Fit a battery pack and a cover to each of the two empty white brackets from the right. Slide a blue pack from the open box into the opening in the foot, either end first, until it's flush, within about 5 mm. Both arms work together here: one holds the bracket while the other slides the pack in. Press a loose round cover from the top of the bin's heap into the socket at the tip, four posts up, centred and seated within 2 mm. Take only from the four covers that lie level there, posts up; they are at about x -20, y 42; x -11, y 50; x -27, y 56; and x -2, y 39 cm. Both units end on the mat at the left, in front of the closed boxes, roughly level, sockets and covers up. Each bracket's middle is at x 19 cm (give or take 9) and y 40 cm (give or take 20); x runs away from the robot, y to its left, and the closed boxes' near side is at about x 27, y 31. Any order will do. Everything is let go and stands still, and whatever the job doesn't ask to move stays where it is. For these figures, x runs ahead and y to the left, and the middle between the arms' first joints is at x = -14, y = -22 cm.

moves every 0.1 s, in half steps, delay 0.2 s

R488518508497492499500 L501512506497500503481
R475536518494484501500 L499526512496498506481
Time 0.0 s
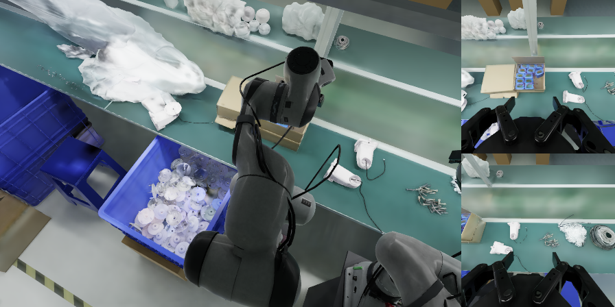C559 R682689357521588542590500456088e602640230 L561684418523586545589499455088e507641275

R460556527489474500500 L498540521492498510483
R449568538487466501500 L497550528491498513494
R447570544487464501500 L497550532491498515500
R448572545487464501500 L497550537493496514500
R448574545489464500500 L496548539494496516500
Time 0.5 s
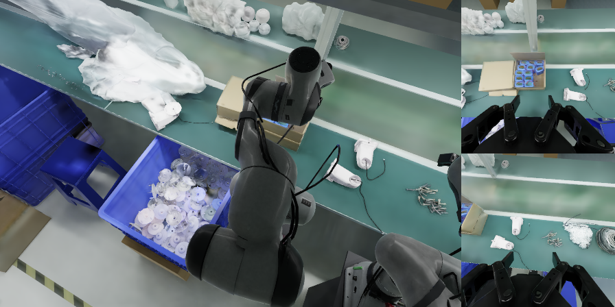C559 R676698360515591539595498468088e606638230 L561691419520590540589500455070e509637279

R450572545489466500500 L496546539494496516500
R447574544490466502500 L496546539494494516500
R446574544488466503500 L497544541494494516500
R445572543488466503500 L497540543493494514500
R446574544488466503500 L497540543493494514500
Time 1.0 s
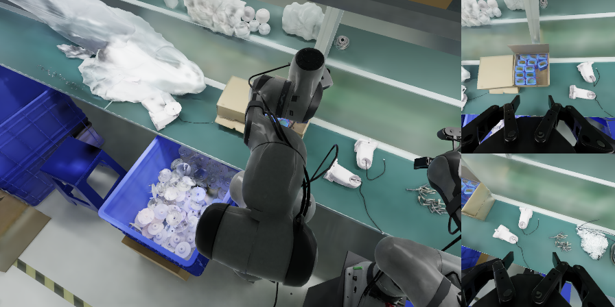C559 R667711366509594534599495488088e616630235 L561701423512593534589505455070e514629287

R444576545488464503500 L498542545491494515500
R446576544489466505500 L498540545494494516500
R445578543487466506500 L498542545492496517500
R445578543487464506500 L501542546494496516500
R447574544486464504500 L500542544493496514500
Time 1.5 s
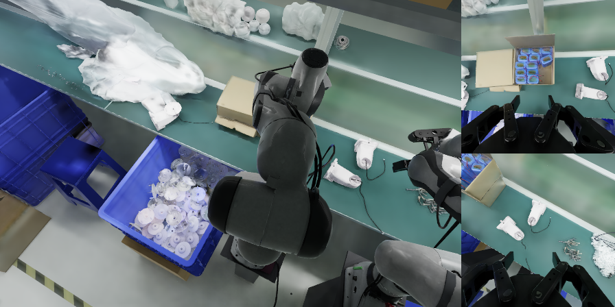C559 R657725372502596528599495509088e625622247 L560710427504596528589509456070e520621298

R446572546486464504500 L501544546493494514500
R447572548486464504500 L499546547491494515500
R450570549486466504500 L501542546493496514500
R450574549488462503500 L502548548494496516500
R450576549489458500500 L503554549494496516500
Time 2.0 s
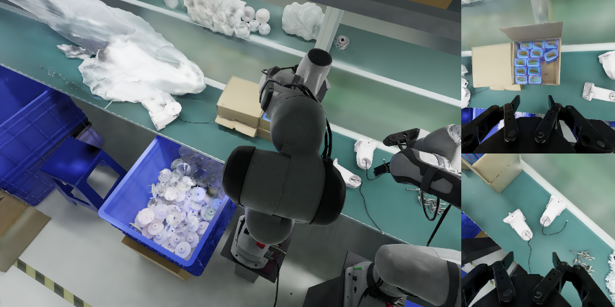C559 R647737377497598520596497529088e632616262 L560719431496597522589513457070e526616309

R461562544493464499500 L503544545495496513500
R460564542493462499500 L504548547494496511500
R456566544495460498500 L502552548493496514500
R465552538496466500500 L502542543496496511500
R465554538496466500500 L504546542494496511500
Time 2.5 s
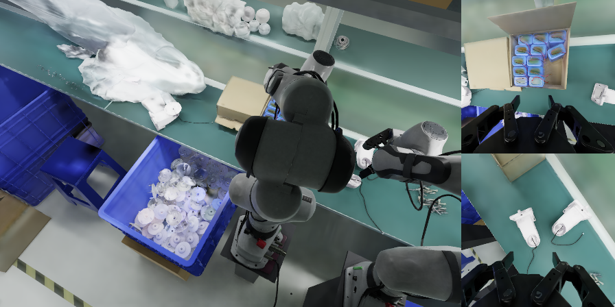C559 R638749382494599513586499551088e634612281 L559729436488598516589518457070e531613323

R466552537496466500500 L505546540494498511500
R468550536497468499500 L504544538495498513500
R476538530497476499500 L505532531498498510500
R480534529499480498500 L505526526501498506500
R481528526499482498500 L504520523
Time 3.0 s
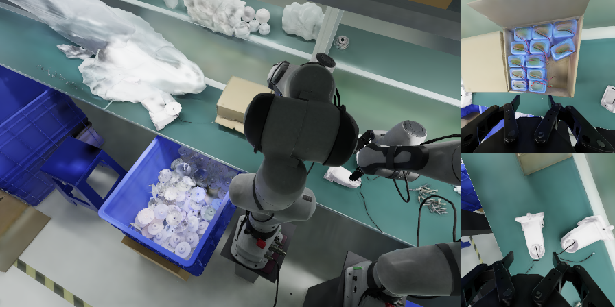C559 R632759385493599508574500568088e633613295 L559738440481598511588522457070e535612336

R481524526500482500500 L501516522
R482522523500484500500 L503514521
R481520522500486500500 L503514521
R483518521500488500500 L505514520
R482516519500488500500 L505514520503498501500
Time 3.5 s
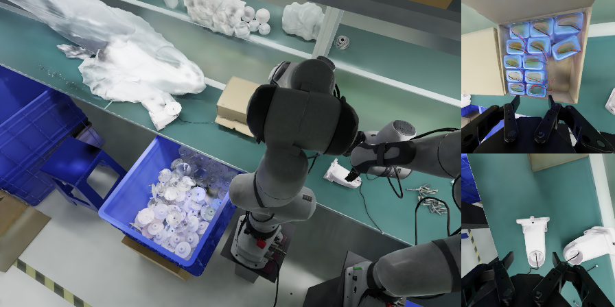C559 R629764388494600506565500576088e631615303 L559743441479597509587523457070e537613342

R483516521500488500500 L504512518
R485512520501490502500 L504508518
R488508517501494502500 L504502518
R491504515 L504498518
R493502514 L504496518
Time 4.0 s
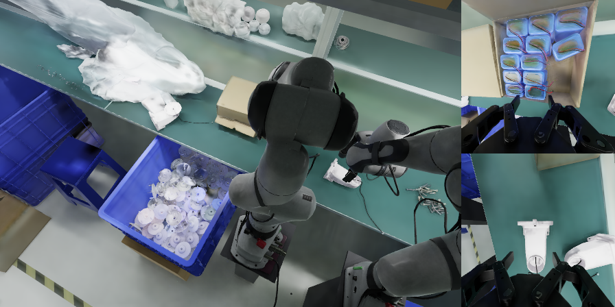C559 R627767389494600504561500580088e630616307 L559746441479597508588523457070e537613345

R493500514 L504496518
R492500512 L504496518
R494500511 L504496514
R494502507 L504498509
R497502503 L502500504
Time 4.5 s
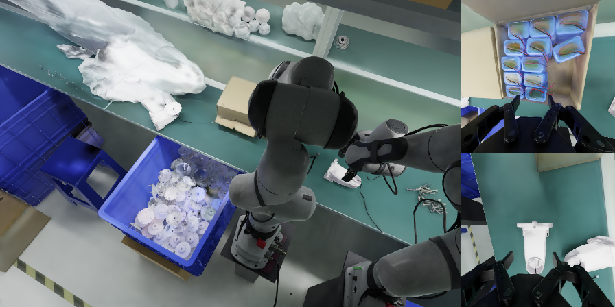C559 R627767390493600505560500580088e630616308 L559746442479597509588523458070e538613345

hold
hold
hold
hold
R499506503 L500506500
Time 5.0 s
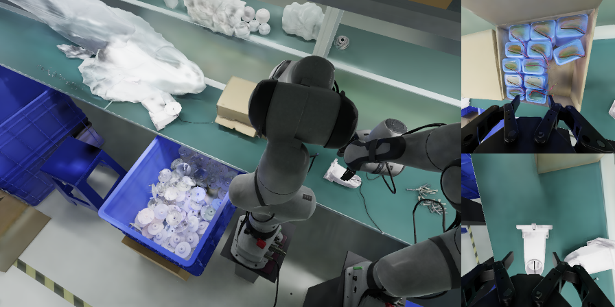C559 R626767390493600505560500580088e629616309 L559746443478597510588524458070e538614346

R495512504 L500512500500502500500
R494520505 L500518500
R490524507 L502522499
R488528508 L502524499500502500500
R490524507 L502520499
R491524509 L499518498
R491522509 L498516496
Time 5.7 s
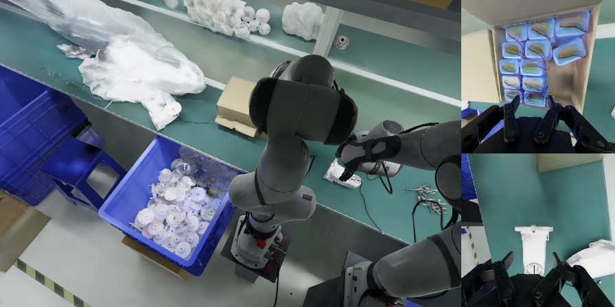C559 R625771391493600505560500580088e628617313 L560749444478597510587524457070e538614348

R489524509 L498514495
R489524509 L498514495
R489526509 L497514493
R489526509 L497514493
R489526509 L497516493
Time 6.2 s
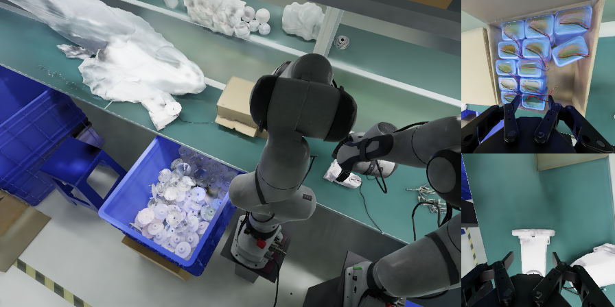C559 R623774392493600505560500580088e627619317 L560751444478597511587524457070e539614350

R489526509 L496516491
R489526509 L496516491
R492522510 L496516491
R493520510 L495516489
R496514506 L502514486
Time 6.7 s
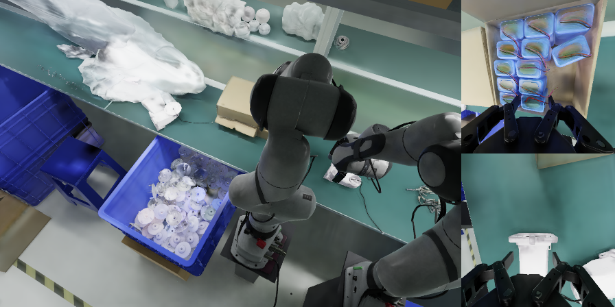C559 R621779394493600505560500580088e625622322 L560752445478597511587525457070e539615351

R498508505 L510514482
R501504502 L517512479
R501500502 L522512475
L525510473
L531508471
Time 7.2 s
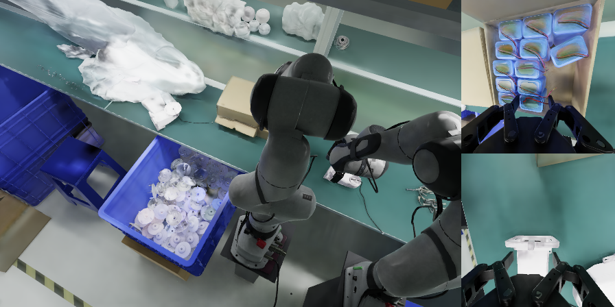C559 R620781394493600505560500580088e624623324 L561753444478597511587525457070e539615351

L536508468
L540508467
L537510466
L533512465
L520510471
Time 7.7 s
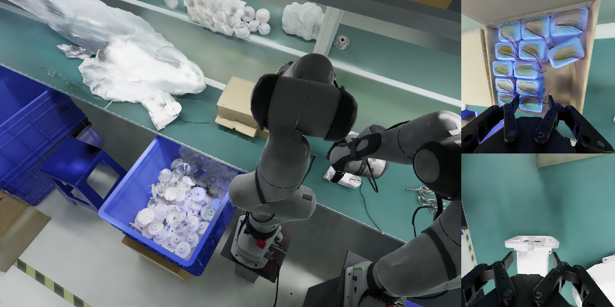C559 R620781394493600505560500580088e625623324 L562752444478597512587525458070e539615351

L511510475
L502508479
L494506483
L489504485
L482502490
L477500493
L481508491
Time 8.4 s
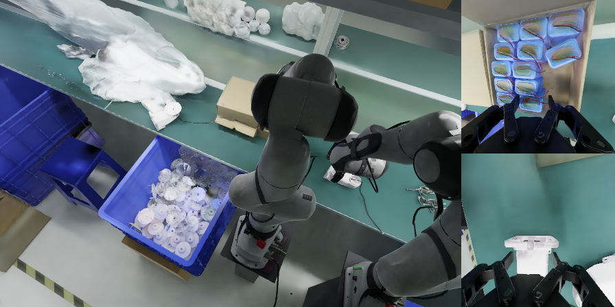C559 R620781394493600505560500580088e625623324 L563752444478597512587525458070e539615351

L487516491
L492522488
L502518486495504494500
L510510482493504490500
L515504480491504484500
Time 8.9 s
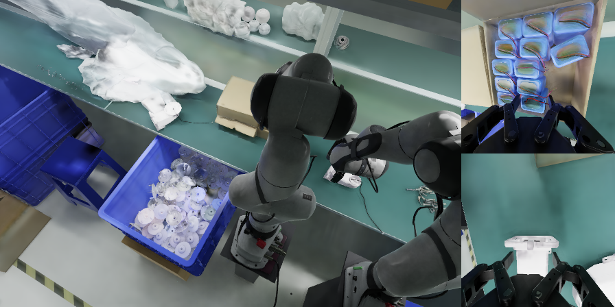C559 R620781394493600505560500580088e625623324 L561754444478597511587525458070e539615352

L519498478490502483500
L521498478490502483500
L521498478492502486500
L521498478490504483500
L519498478488504479500
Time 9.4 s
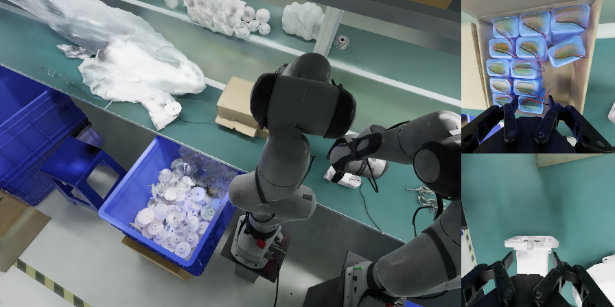C559 R620781394493600505560500580088e625623324 L562754443484598508589517457070e539615352

L511498482487504475500
L505498487487504475500
L501500488488502479500
L501500488492502486500
L504498489494502492500
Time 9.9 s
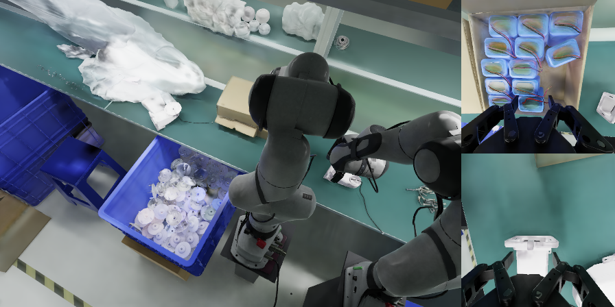C559 R620781394493600505560500580088e625623324 L563753443495600503590506456070e538615352

L506498489495504494500
L506498489495504494500
L504498489496502495500
L502498490
L502498490
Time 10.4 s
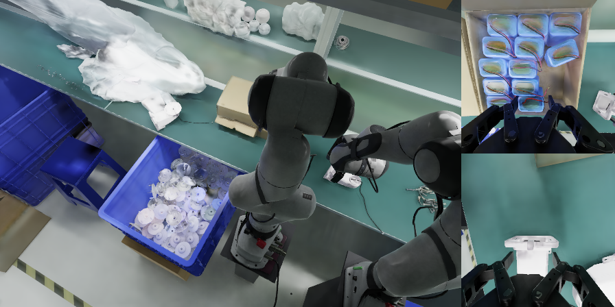C559 R620781394493600505560500580088e625623324 L563753443499600501590501456070e538615352

L502498490
L502498490
L503498492
L503498492
L504498494
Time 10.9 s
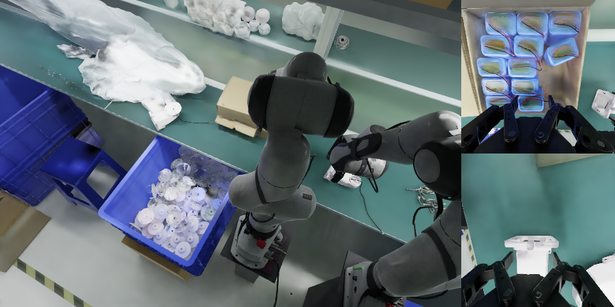C559 R620781395493600505560500580088e625623324 L563754442500600500590500456070e538615352

L502498495
hold
hold
hold
hold
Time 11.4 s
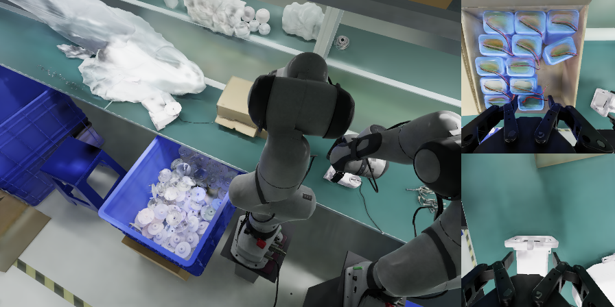C559 R620781395493600505560500580088e625623324 L563753442500600499589500455070e538615351

R500500500500500500460 L498500501502500499460
R500500500500500500460 L498500501502500499460
R500500500500500500460 L500500500500500500460
R500500500500500500460 L500502500500500500460
R500500500500500500460 L500502500500500500460
R501500497500500500460 L500502500500500500460
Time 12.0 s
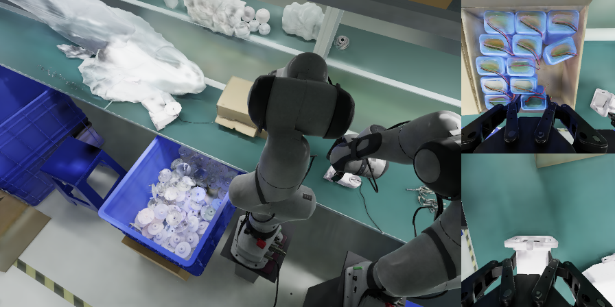C559 R620781395493600505560500580065e625623324 L563753442500600500590500456057e538615351

R499500498500500500460
R501500497500500500460
R499500498
R499500498
R499500498
R499500498
R500490500 L500476500
R500480500 L501450502
R501470502 L501420502
R501462502 L501394506
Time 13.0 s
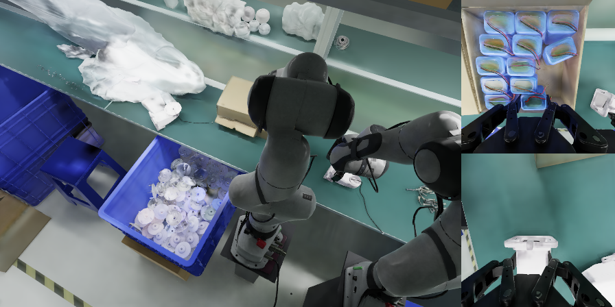C559 R620780395493600505560500580064e625623323 L563753441500600499590500456058e537614349

R502456499 L500376509
R501464497 L499398512
R503458501 L507404510497496497490
R503454503 L516410506491490495490
R504446509 L523426507479480492490
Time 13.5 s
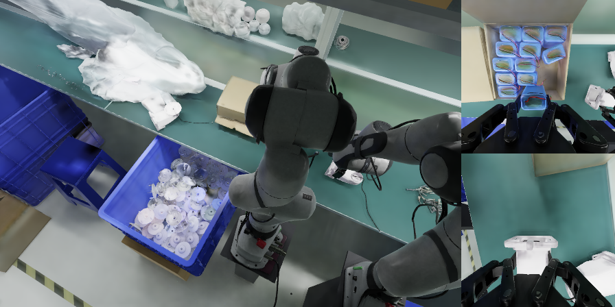C559 R621775396493600507559499580064e626621319 L563739441500600499590500456058e536613342

R504440514 L525440506471472489490
R504436518 L526454510466466489490
R505436522 L527466516465462490490
R506438524 L528474518463462491490
R507440525 L530478522462460489490
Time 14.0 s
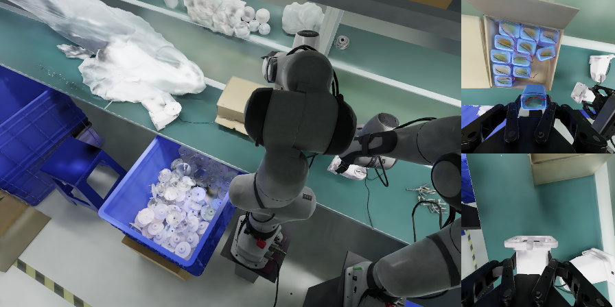C559 R621766398492599506559499581064e628618313 L568729437507599484594488469058e536613341

R507440525499498503490 L528478523462460489490
R510440526501496506490 L528476523462460489490
R512440527503494507490 L525476522460460490490
R512440527504492509490 L524474520460460490490
R511442528503492512490 L524474520461460491490
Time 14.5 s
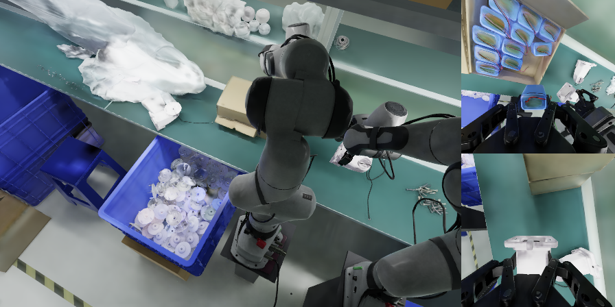C559 R622755403490599508558499581064e629615307 L575727434523590463597475499058e537615352

R509442529503492512490 L524474520461462491490
R510442531503492512490 L523474518460462490490
R508442532503492512490 L525474517460462490490
R508440532503490512490 L523474518460460490490
R508440532504490514490 L523474516460460490490
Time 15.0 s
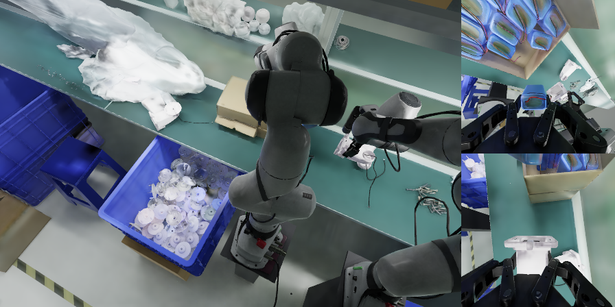C559 R623745407484598511554499584064e631614302 L582724432540577450592471528058e537618361

R509440533504490514490 L523474516460462490490
R509442533504490514490 L522474514460462490490
R509442533504490514490 L522474514460462490490
R509442533504490514490 L522474514458462490490
R509442533504490514490 L520474511458462490490
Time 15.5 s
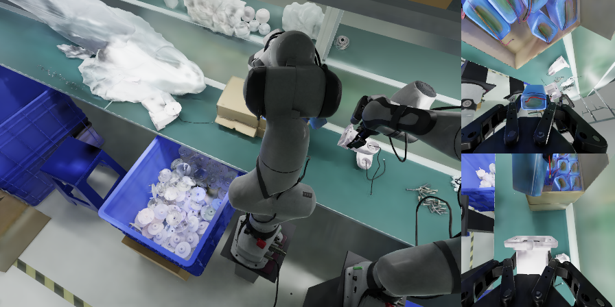C559 R624736412478597514549499587064e632614300 L588721431556562445581473553058e536620366

R509442533504490514490 L519474509458462490490
R508458527502492510490 L520476504460462490490
R505472520501496508490 L521476502460462490490
R503486512 L520478500459462488490
R501494508 L519478498457462489490
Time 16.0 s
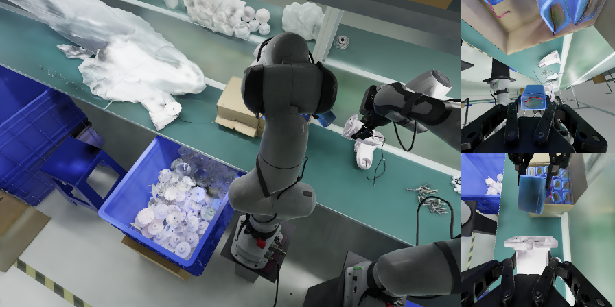C559 R625727416471594516545499589064e633614298 L595718431575542448562485577058e535621370

R501496506 L518484496467470491490
R502496505 L517488494478480495490
R503496507 L515488495486488498490
R503498507 L514488498491492500490
R501500508 L514488498494492501490
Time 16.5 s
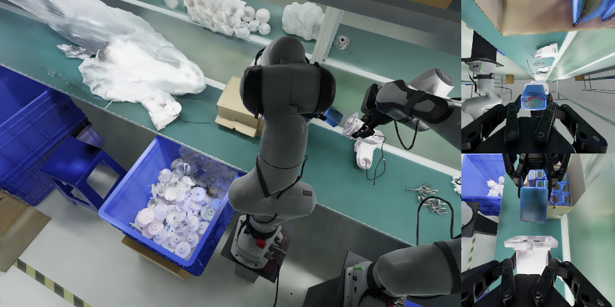C559 R625726417469594516544499590064e633614298 L600717429584528454549496587058e534621370

R501504506 L515488500494494501490
R500506504 L515490500495494502490
R499506503 L513492501496494502490
R498504501 L508492503497494503490
L503492507500494504490
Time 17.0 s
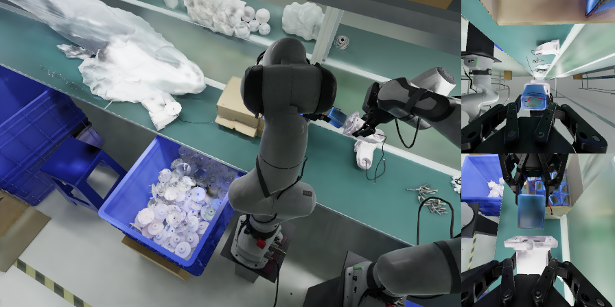C559 R626726417469594515544500590064e633614299 L603717427586524455547499588058e535621370

L500492509500494504490
L498492510501494506490
L498492510501494506490
L498492510502496505490
L497492508
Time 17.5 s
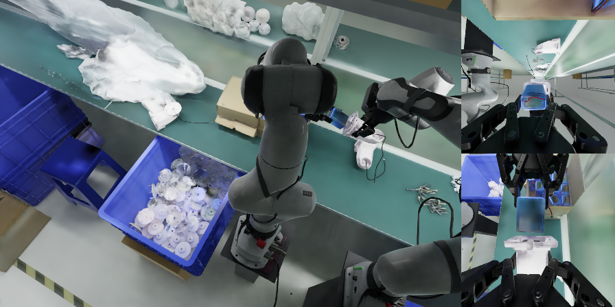C559 R625726417469594515544500590064e633614300 L604717427586524456546500589058e535621369

L498494505
hold
hold
hold
hold
